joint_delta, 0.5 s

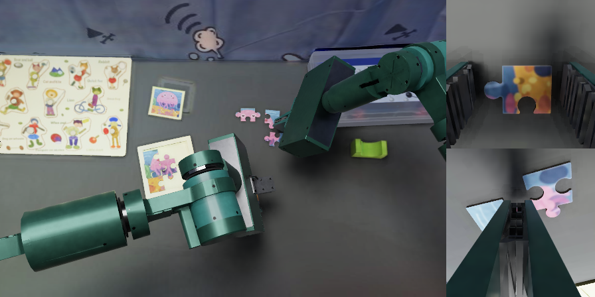R joints -67 88 82 -65 21 74 131, 471 -121 37, 13 32 -94, -93 37 0, 2. L joints -115 -113 147 -47 -13 63 7, 333 -61 15, 4 -27 -96, -98 -19 2, 51. Camera 221 -8 714, 28 0 -96, 0 -100 0

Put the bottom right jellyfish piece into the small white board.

R500500500500500500500501 L495513516469488519489484
